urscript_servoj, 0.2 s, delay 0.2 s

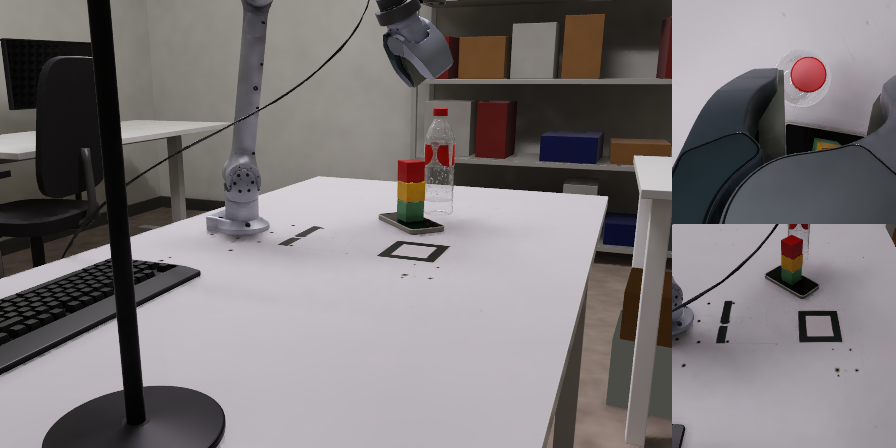R joints 37 97 -112 76 8 72, 297 254 294, 29 39 -87, 84 -55 3, 55. Camera 650 -1053 304, -38 89 -23, 92 39 -1
servoj([0.6459, 1.6918, -1.9505, 1.3246, 0.1331, 1.2496])
rq_move(118)

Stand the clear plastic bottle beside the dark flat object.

halt
